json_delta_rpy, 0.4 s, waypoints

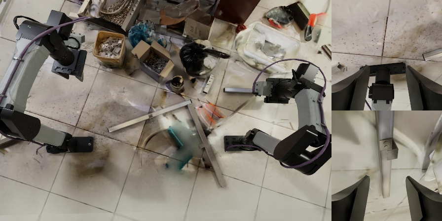R 232 -539 71, 26 -2 -96, 96 -4 27, 54. L 261 330 180, 1 0 -100, -19 -98 0, 53. Camera -1 4 923, 17 -4 -99, -1 -100 4

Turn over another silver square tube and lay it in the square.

{"right": {"position": {"x": 11.1, "y": -4.1, "z": -15.4}, "rotation": {"roll": -0.2, "pitch": -2.1, "yaw": 0.1}, "grip": 0.55}, "left": {"rotation": {"roll": 0.0, "pitch": -0.1, "yaw": 0.1}, "grip": 0.62}}
